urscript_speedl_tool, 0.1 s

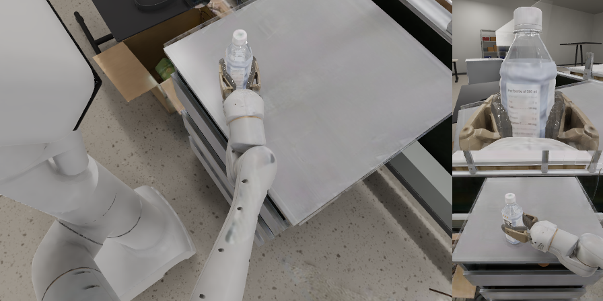R 26 588 455, -10 -9 99, 99 0 10, 61. Camera 685, 0 93 36, 100 0 0

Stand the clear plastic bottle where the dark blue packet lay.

speedl(in_tool([0.000, 0.005, 0.003, 0.00, 0.00, 0.00]), a=5)
rq_move(226)
